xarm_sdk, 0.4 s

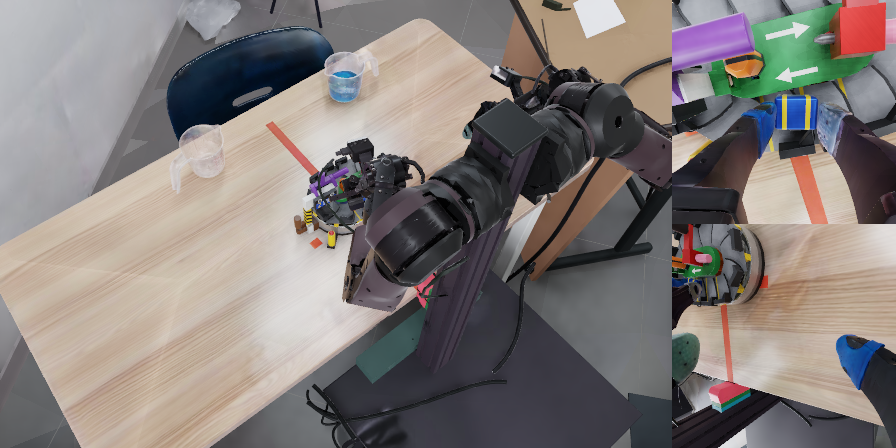R 221 -241 157, 45 50 -74, -3 -82 -57, 92. L 287 -5 71, 41 -11 -90, -28 -96 -1, 28. Camera -261 462 1105, 43 -31 -85, -59 -81 0
right.set_servo_cartesian([221.3, -241.0, 156.9, -142.2, -20.5, -17.6])
right.set_gripper_position(847)
left.set_servo_cartesian([287.3, -4.9, 71.2, -179.2, -25.4, -16.8])
left.set_gripper_position(254)

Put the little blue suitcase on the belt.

right.set_servo_cartesian([221.4, -241.1, 156.8, -142.2, -20.6, -17.5])
right.set_gripper_position(850)
left.set_servo_cartesian([284.8, -6.7, 68.2, -179.6, -25.2, -17.0])
left.set_gripper_position(0)
